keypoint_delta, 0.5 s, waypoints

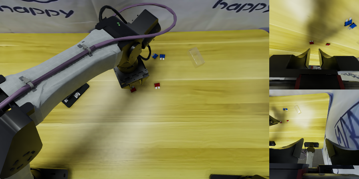R 365 317 120, -1 90 44, 100 1 -2, 87. L -6 577 159, 5 100 5, 92 -7 38, 32. Camera 629, -1 97 23, 100 1 0

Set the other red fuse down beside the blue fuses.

R500500500 L493520502501501500494499493
